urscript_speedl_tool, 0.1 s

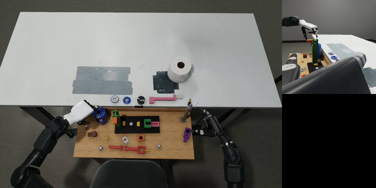R 258 948 334, -94 -2 35, 35 -8 93, 97, tips -13 46 193, -3 161 188, -19 101 133, -40 110 125, -61 122 120. L -237 1031 382, 59 80 -13, 63 -35 70, 88, tips 61 62 155, 54 179 155, 50 112 118, 72 114 107, 94 120 97. Camera 1145, 0 90 44, 100 0 0

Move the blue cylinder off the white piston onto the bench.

speedl(in_tool([0.000, 0.000, 0.000, 0.00, 0.00, 0.00]), a=5) # right
rq_move(0) # right
set_thumb([0.000, 0.000, 0.000]) # right
set_index([0.000, 0.000, 0.000]) # right
set_middle([0.000, 0.000, 0.000]) # right
set_ring([0.000, 0.000, 0.000]) # right
set_little([0.000, 0.000, 0.000]) # right
speedl(in_tool([0.061, 0.040, 0.024, 0.57, 0.39, 0.02]), a=5) # left
rq_move(35) # left
set_thumb([0.000, 0.000, 0.000]) # left
set_index([0.000, 0.000, 0.000]) # left
set_middle([0.000, 0.000, 0.000]) # left
set_ring([0.000, 0.000, 0.000]) # left
set_little([0.000, 0.000, 0.000]) # left
